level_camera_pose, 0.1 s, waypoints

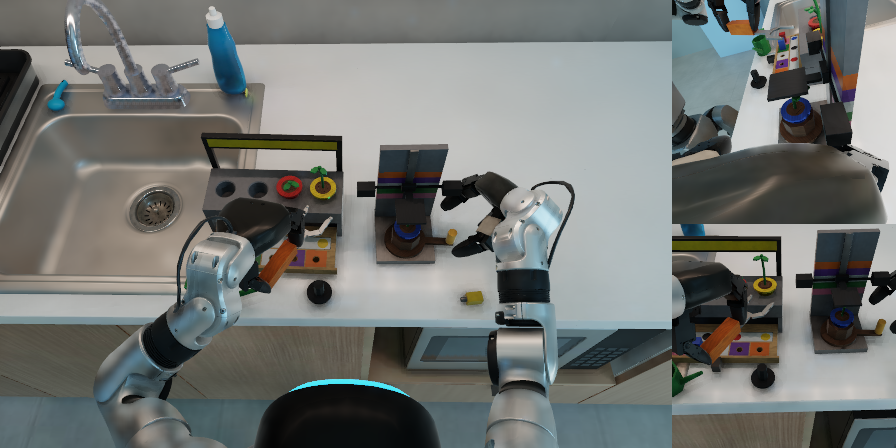R 160 641 381, -86 48 -14, -1 26 97, 92, tips -44 27 119, -49 131 116, -61 44 48. L -86 601 297, 38 90 -23, 52 0 85, 67, tips 43 46 124, 46 122 118, 60 45 47. Camera 722, -2 86 51, 100 2 0
R540660345414548486499526597092t500500500i500500500m500500500 L479650324538590477552500585067t500500500i500500500m500500500

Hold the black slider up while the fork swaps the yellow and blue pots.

R540661345413548486500527596095t500501500 L478650324538590478551500586054i500501500
